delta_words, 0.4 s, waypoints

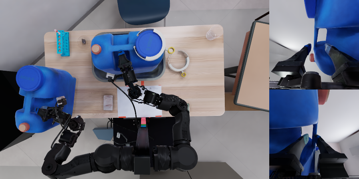R -100 818 152, -32 2 95, -1 -100 2, 16. L -500 848 -115, -94 4 35, 4 100 -1, 42. Camera 1214, -4 100 -3, 100 4 0

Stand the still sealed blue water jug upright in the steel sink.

R left 4 down 9 near 4 tipnear 1 ccw 1 close 16 L up 1 tipaway 0 open 1
